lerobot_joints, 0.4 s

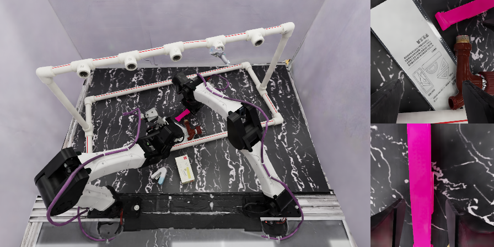R joints 38 142 128 -60 22 84, 448 0 34, 43 -16 -89, -70 -68 -22, 40. L joints -51 82 40 -2 -42 -64, 294 89 90, 86 1 -51, 28 -84 46, 58. Camera -121 22 852, 51 1 -86, 0 -100 -1
{"right_j1.pos": 38.3, "right_j2.pos": 142.2, "right_j3.pos": 127.5, "right_j4.pos": -60.2, "right_j5.pos": 22.4, "right_j6.pos": 84.2, "right_grip.pos": 43, "left_j1.pos": -51.1, "left_j2.pos": 82.2, "left_j3.pos": 40.2, "left_j4.pos": -2.2, "left_j5.pos": -42.3, "left_j6.pos": -64.4, "left_grip.pos": 63}

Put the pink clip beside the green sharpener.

{"right_j1.pos": 38.5, "right_j2.pos": 143.5, "right_j3.pos": 126.0, "right_j4.pos": -57.8, "right_j5.pos": 23.0, "right_j6.pos": 84.9, "right_grip.pos": 43, "left_j1.pos": -51.1, "left_j2.pos": 82.3, "left_j3.pos": 40.2, "left_j4.pos": -2.2, "left_j5.pos": -42.2, "left_j6.pos": -64.3, "left_grip.pos": 63}
